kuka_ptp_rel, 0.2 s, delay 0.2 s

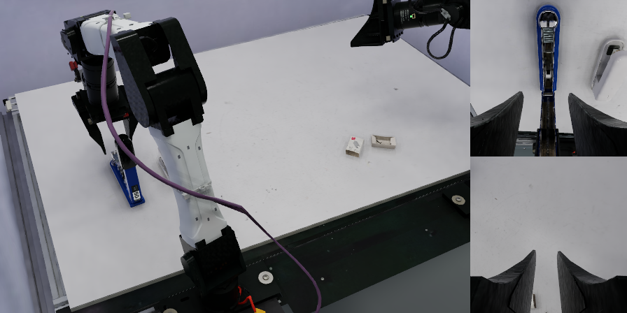R joints 4 70 49 -4 -32 3, 354 -188 213, 72 59 -36, 52 -81 -27, 25. L joints 11 112 94 -64 1 7, 367 377 105, 16 1 -99, 6 -100 0, 50. Camera -425 479 755, 67 -31 -67, -42 -91 0

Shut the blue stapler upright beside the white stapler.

R: GRIP(25.6)
L: PTP_REL {A1 2.36, A2 -14.18, A3 -16.66, A4 13.61, A5 3.26, A6 0.32}
L: GRIP(58.3)
